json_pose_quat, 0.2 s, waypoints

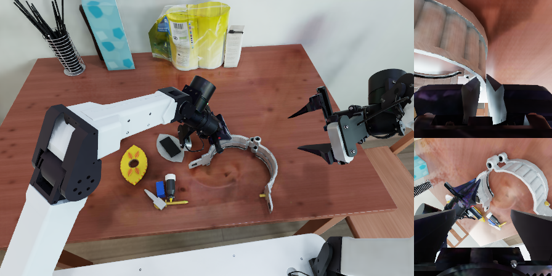R 278 -283 191, 41 62 -67, -70 -27 -67, 74. L 378 -147 59, 6 -64 -76, 100 9 -1, 7. Camera -35 -37 623, 59 -6 -80, -11 -99 0
{"right": {"position": [0.278, -0.283, 0.191], "rotation": [0.403, -0.796, 0.451, -0.028], "gripper": 0.074}, "left": {"position": [0.378, -0.147, 0.059], "rotation": [0.253, 0.631, 0.695, -0.234], "gripper": 0.007}}

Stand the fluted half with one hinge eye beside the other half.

{"right": {"position": [0.278, -0.284, 0.191], "rotation": [0.402, -0.796, 0.452, -0.028]}, "left": {"position": [0.371, -0.150, 0.056], "rotation": [0.245, 0.631, 0.698, -0.234], "gripper": 0.000}}
